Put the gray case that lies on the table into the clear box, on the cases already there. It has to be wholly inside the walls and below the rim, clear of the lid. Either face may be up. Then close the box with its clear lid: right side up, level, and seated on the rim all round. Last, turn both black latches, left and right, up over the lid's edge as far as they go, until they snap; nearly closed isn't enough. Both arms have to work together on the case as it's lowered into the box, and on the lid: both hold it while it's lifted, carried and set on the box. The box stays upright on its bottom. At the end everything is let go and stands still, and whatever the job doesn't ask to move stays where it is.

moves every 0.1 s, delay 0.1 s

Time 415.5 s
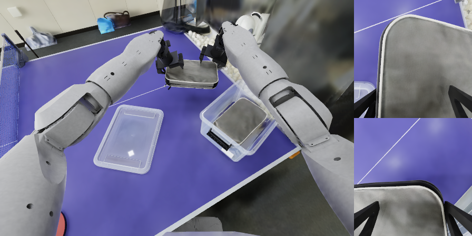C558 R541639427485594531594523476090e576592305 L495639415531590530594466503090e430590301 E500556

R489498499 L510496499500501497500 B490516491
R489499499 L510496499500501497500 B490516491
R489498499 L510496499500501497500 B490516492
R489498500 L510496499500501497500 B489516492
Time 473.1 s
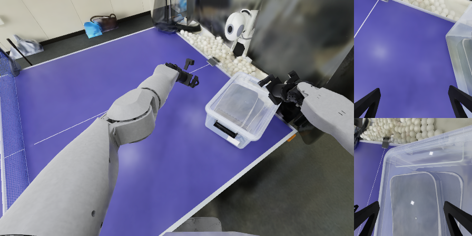C558 R607645390491568573565559453090e649601249 L522668427559569542571481433090e469592304 E500556

R502501518502509504500e484534510 L459511520503494505500e508511503
R498505516502508505500 L460509521503494505500e503511504
R495511513500507504500 L467508518503495504500
R497511514501508504500 L469508517503495504500
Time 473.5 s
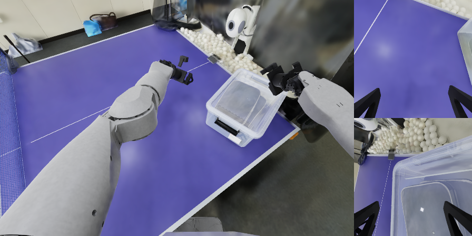C558 R607636398496564577555565448090e643606254 L513665431557569545573483434090e471590304 E500556

R499506516502508504500e483533513 L465510517502495504500
R499501517502508504500e482534514 L463509517502495504500
R498505516502508504500 L475500506500497504500
R495511513501507503500 L486492492497499505500
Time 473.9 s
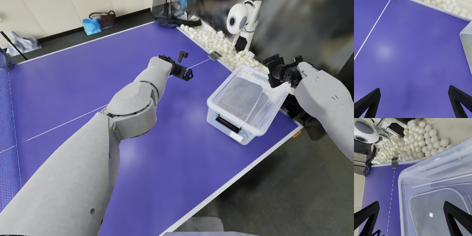C558 R607628405501561580545571446090e638609258 L512661433556569545574483434090e468588305 E500556

R497508509501505502500 L490486486496500504500e429507498
R500505510501505502500 L493482482496501504500e439504497
R501501512502506502500 L495481480496502504500e451501497
R501500512502506502500 L493486485497501504500
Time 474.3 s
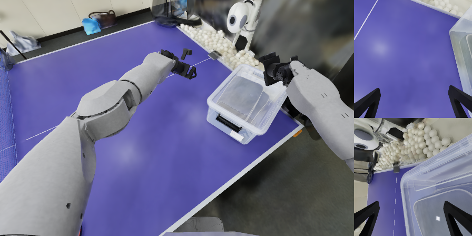C558 R606629410506558581536574444090e632612262 L519652424558573536570479431090e450589305 E500556

R498501512502505502500 L494488488497500504500
R499503512502505502500 L494488490497500505500
R499503511502505502500e486509509 L497487491498500504500
R500503506501503501500 L488492501500498503500
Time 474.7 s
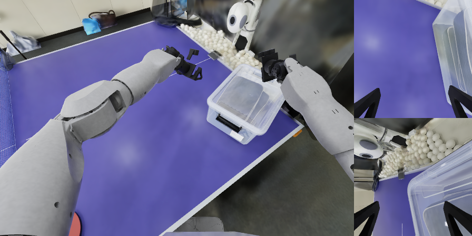C558 R605628415511555583530578445090e628613266 L526648414559576528566475429090e443588305 E500556

R499504505500503501500 L485494504500498503500
R500505505500503500500 L482496504500497504500
R502504505501503500500 L483496503500497504500
R499504504 L486495504500498504500e489490504
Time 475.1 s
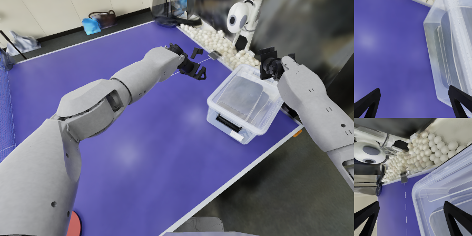C558 R604627418513553584526580446090e624614268 L529644411560577524564473429090e442587305 E500556

R501505502500501500500 L485498506501498504500e490488504
R502505502500502500500 L482495510502497504500
R502504502 L481494511502496504500
R501504502499501500500 L481497510502497504500
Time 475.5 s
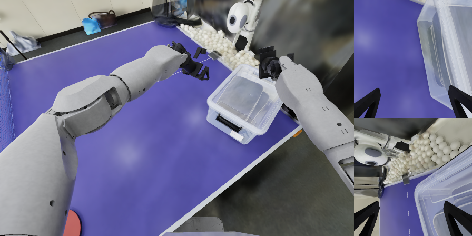C558 R604627419514552584524581446090e623615268 L531643408560577522563472428090e441585306 E500556

R501504502500501500500 L483499508501497503500
R502504501 L482500510502497503500e491490503
R501505500 L480502512502496504500e491490503
R502506499 L478499516503496504500
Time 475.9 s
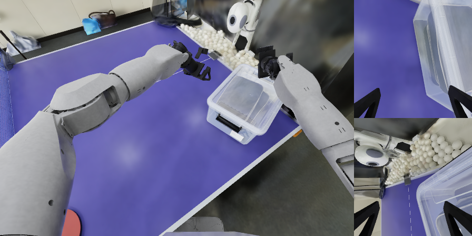C558 R604627420515551584523581446090e622615269 L532643406559578519562470428090e440583306 E500556

R502505499 L479496517503496503500
R502505499 L479500515503496503500
R502505498 L479502514503496504500
R502504499 L483503510502497503500
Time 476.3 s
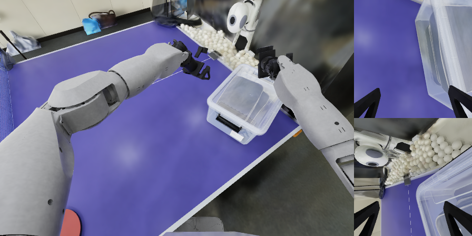C558 R604627420515552584523581446090e622615269 L530642408558579522564473428090e439581307 E500556

R502504499 L490502506
R501503499 L496501503
R501503499 L499501501
R500503499
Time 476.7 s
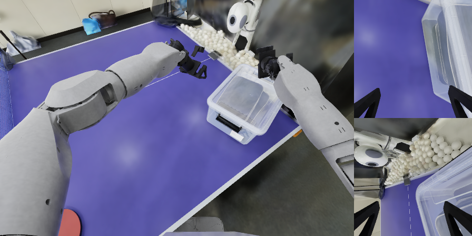C558 R604627420515552584523581446090e622615269 L527642410557579523565474429090e438581307 E500556

R500502500 L499502500
L500502500
L500502500
R500503500
R500503500
R500502500
L500502500
R500502500 L500502500
L500502500
R500502500 B500498506
R501502500 L500502500 B500497512
L500502500 B499495516
B499494519
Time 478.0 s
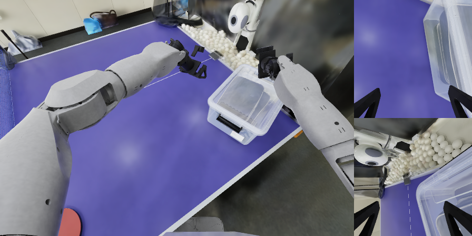C558 R604627420515552584523581446090e622615269 L527642410556579523565474429090e439581307 E500556

B499494519
B499493519
B499493518
R499502500 B499493518
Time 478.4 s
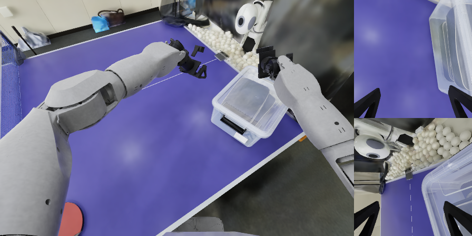C558 R604627420515552584523581446090e622615269 L527642410556579523565474429090e439581307 E500556

B499493518
L500502500 B499493519
B499493519
B499493519
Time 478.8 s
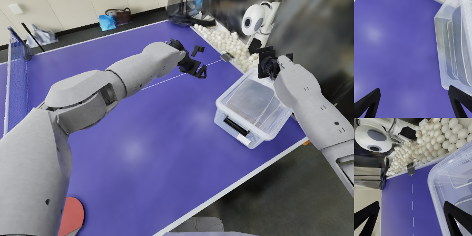C558 R604627420515552584523581446090e622615269 L527642410556579523565474429090e439581307 E500556

B498493519
R500502500 B498493518
B498493518
B499494518
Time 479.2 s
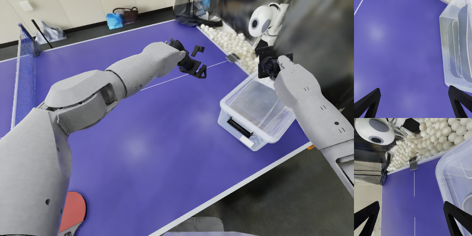C558 R604627420515552584523581446090e622615269 L527642410556579523565474429090e438581307 E500556

B499494519
B499494519
B499493519
B499493519
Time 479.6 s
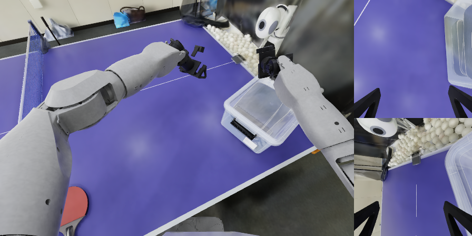C558 R604627420515552584523581446090e622615269 L527642410556579523565474429090e439581307 E500556

B499493518
B499493519
B498493518
L500502500 B498493519
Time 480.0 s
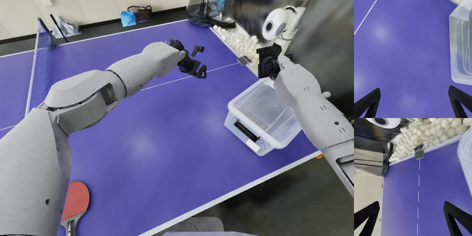C558 R604627420515552584523581446090e622615269 L527642410556579523565474429090e439581307 E500556

B498493519
B499493519
B499493519
B499493518
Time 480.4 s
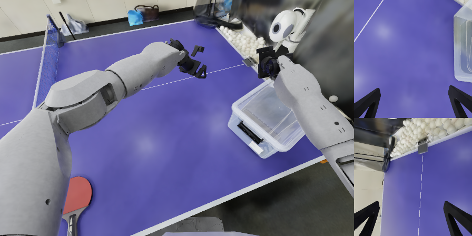C558 R604627420515552584523581446090e622615269 L527642410556579523566474429090e439581307 E500556

L500502500 B499494518
B498494518
B498494519
B498493519
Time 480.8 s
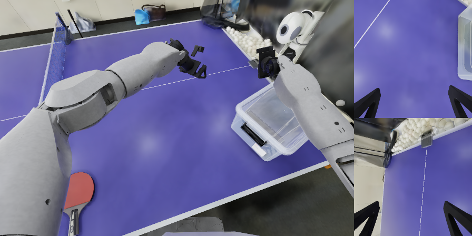C558 R604627420515552584523581446090e622615269 L527642410556579524566474429090e439581307 E500556

B499493519
B499493519
B499493519
B498493518
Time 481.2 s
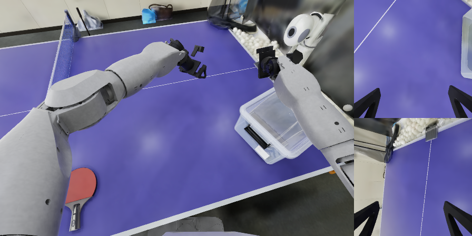C558 R604627420515552584523581446090e622615269 L527642410556579524566474429090e439581307 E500556

B498493518
B498493518
R500502500 B499494519
L500502500 B499494519
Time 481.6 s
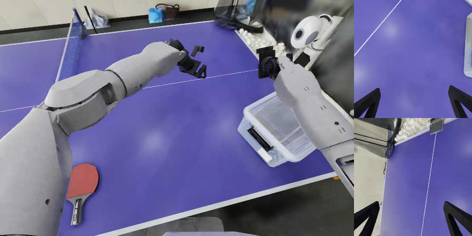C558 R604627420515552584523581446090e622615269 L527642410556579524566474429090e438581307 E500556

B499494519
B498493519
B498493519
L500502499 B498493518
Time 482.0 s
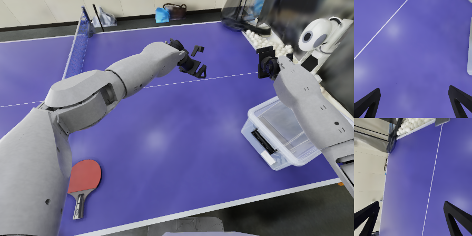C558 R604627420515552584523581446090e622615269 L527642410556579524566474429090e439581307 E500556

B498493518
B498494518
R500502499 L500502500 B499494519
L500502500 B499494519
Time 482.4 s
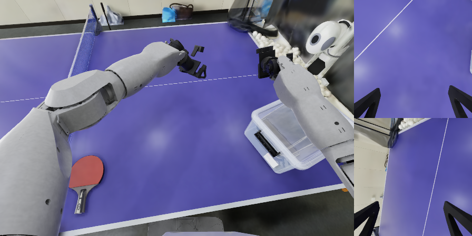C558 R604627420515552584523581446090e622615269 L527642410556579524566474429090e439581307 E500556

L500502500 B499493519
B498493519
L501502500 B498493518
L500502500 B498493518
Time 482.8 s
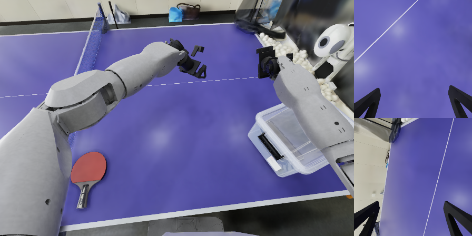C558 R604627420515552584523581446090e622615269 L527642410556579524566474429090e439581307 E500556

B498494518
B498494519
B499494519
B499493519
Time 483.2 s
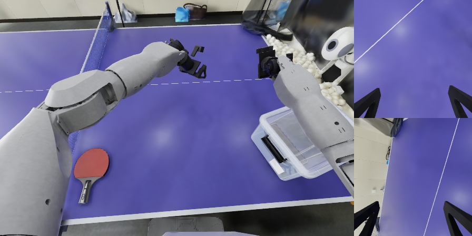C558 R604627420515552584523581446090e622615269 L527642410556579524566474429090e439581307 E500556

B499493519
B498493519
B498494518
B498494519
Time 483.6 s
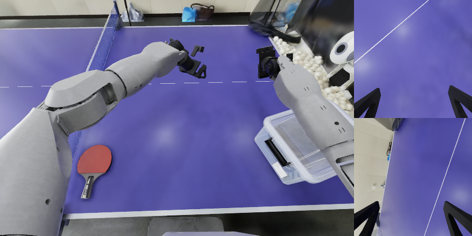C558 R604627420515552584523581446090e622615269 L527642410556579524566474429090e439581307 E500556

B498494518
B498493519
B498493519
B498493519
